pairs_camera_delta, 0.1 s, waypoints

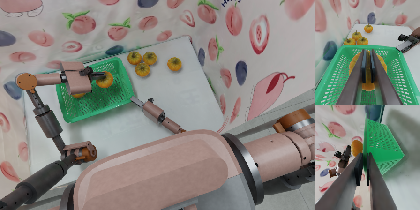R -114 -26 895, -81 -55 19, 0 32 95, 7. L -246 -132 838, 76 -17 62, 42 86 -29, 6. Camera 942, 0 -31 -95

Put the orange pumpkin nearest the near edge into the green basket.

R: position x=+0 y=+0 z=+0 rotation rx=+0.0 ry=-0.5 rz=+0.3 grip=-7 | L: position x=+1 y=+13 z=+49 rotation rx=-0.2 ry=-0.2 rz=-0.1 grip=-6
